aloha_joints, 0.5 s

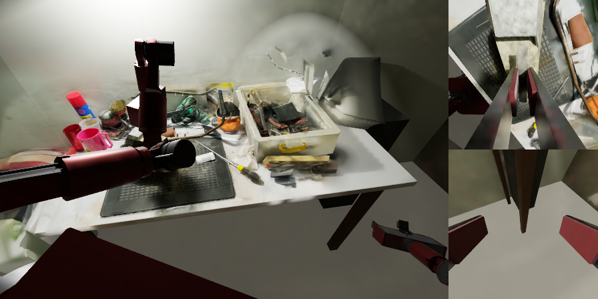R joints 111 -77 -86 -78 18 52 -10, 632 -416 -87, 75 1 -66, 3 -100 1, 92. L joints -151 -108 67 -76 47 125 -64, 598 485 193, -2 14 -99, 100 1 -2, 10. Torso joints 514. Base. Head 18 42. Camera 87 16 672, 69 25 -68, 32 -95 -3
[-2.640, -1.892, 1.165, -1.319, 0.828, 2.189, -1.111, 0.11, 1.935, -1.339, -1.504, -1.363, 0.321, 0.899, -0.177, 1.00, 0.514, 0.000, 0.000, 0.000, 0.315, 0.733]

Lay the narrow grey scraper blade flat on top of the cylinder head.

[-2.578, -1.872, 1.191, -1.335, 0.772, 2.168, -1.137, 0.00, 1.935, -1.339, -1.504, -1.363, 0.321, 0.899, -0.177, 1.00, 0.514, 0.000, 0.000, 0.000, 0.315, 0.733]
